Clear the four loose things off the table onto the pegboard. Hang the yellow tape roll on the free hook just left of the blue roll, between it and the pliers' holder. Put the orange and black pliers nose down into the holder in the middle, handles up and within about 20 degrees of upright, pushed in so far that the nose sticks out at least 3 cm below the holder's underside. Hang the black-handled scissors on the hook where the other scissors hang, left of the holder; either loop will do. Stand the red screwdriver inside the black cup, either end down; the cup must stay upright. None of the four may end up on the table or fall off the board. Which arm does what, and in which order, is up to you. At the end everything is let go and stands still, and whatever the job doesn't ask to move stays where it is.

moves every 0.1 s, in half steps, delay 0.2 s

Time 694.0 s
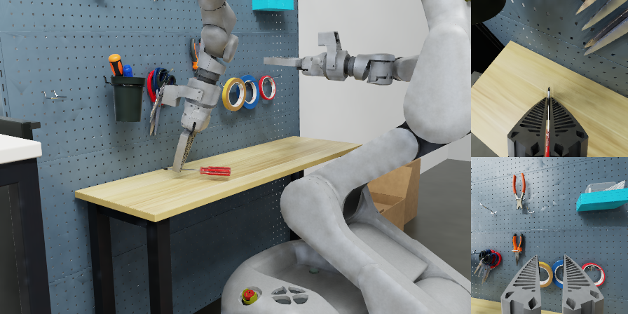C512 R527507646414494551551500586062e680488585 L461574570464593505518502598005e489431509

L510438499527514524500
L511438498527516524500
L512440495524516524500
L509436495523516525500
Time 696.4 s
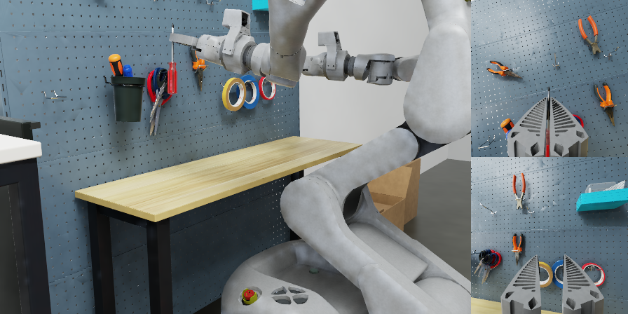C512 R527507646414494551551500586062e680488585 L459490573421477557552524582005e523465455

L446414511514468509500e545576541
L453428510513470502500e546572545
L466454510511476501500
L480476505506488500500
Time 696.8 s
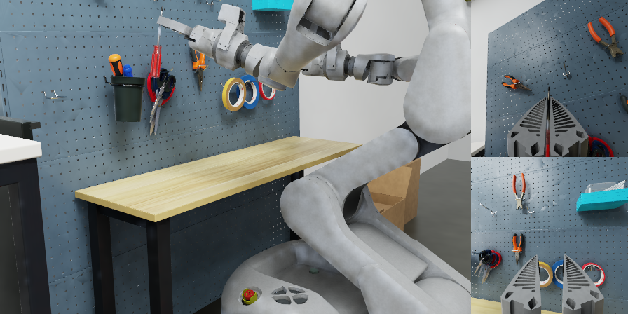C512 R527507646414494551551500586062e680488585 L451477575415466540535522591005e531477460

L490490501e512514511
L496498498e511508503
hold
hold
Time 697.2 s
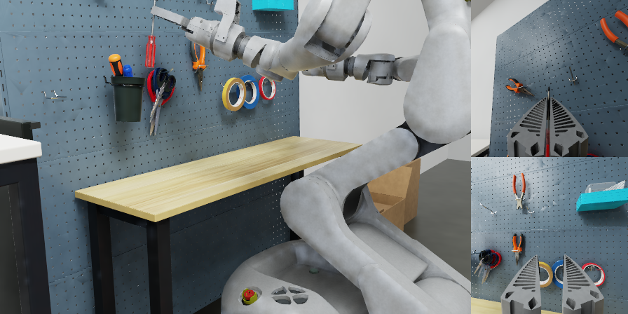C512 R527507646414494551551500586062e680488585 L449474576413465535530519593005e534483465

hold
hold
hold
hold
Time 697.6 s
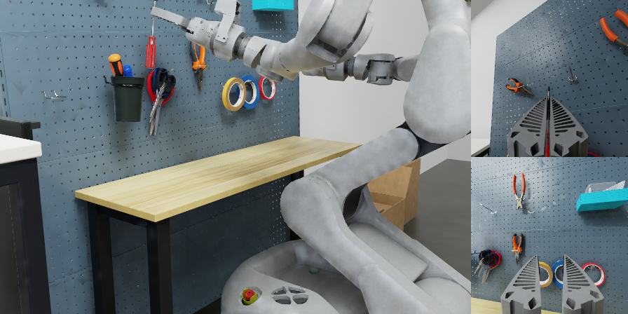C512 R527507646414494551551500586062e680488585 L449474576413465535530519593005e534483465

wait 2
L475500496
L449498492499498499500
L434502487e514512504
L434508487e524520508
L463546485
L485566486
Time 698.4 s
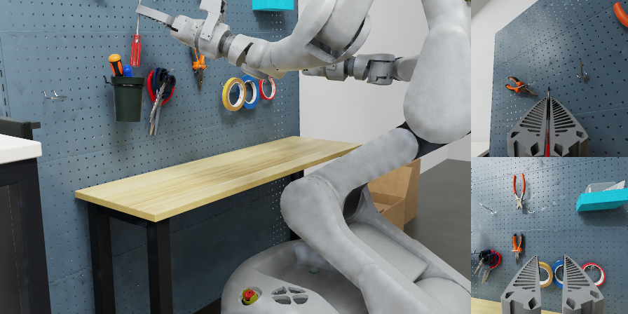C512 R527507646414494551551500586062e680488585 L437474574413466535529521593005e535484465

L496552493e535526517
L498550491e541530522
L499566487
L499558490
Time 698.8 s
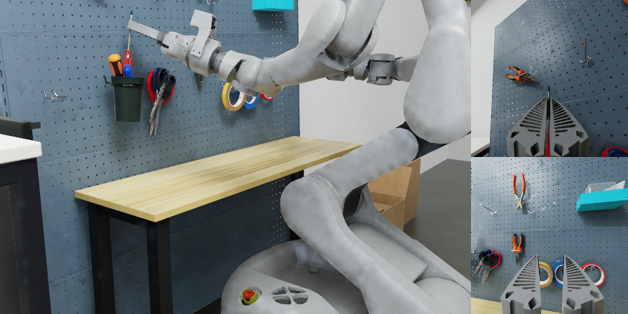C512 R527507646414494551551500586062e680488585 L434485571413465535529521593005e540488469

L497540494e519516521
L496532493e522518521
L497534494
L500526497
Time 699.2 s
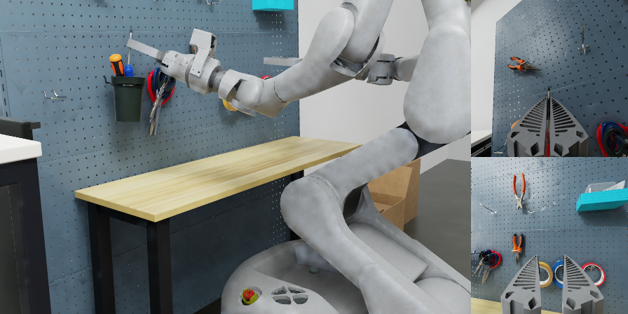C512 R527507646414494551551500586062e680488585 L434496569413466535529521593005e543491472

L499516499
L500506500e514508509
L500502500e517510509
L501508499
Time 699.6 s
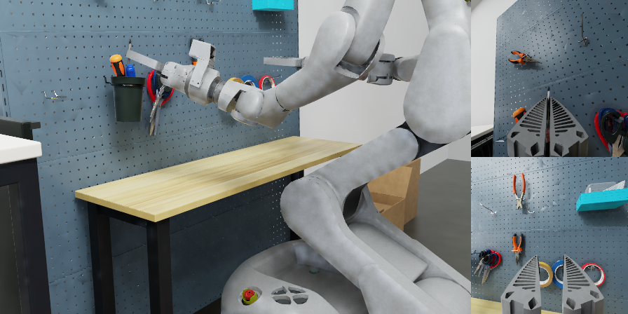C512 R527507646414494551551500586062e680488585 L433500569413466535529521593005e544492475

L501512499
L500508497
L500506500
L500504500
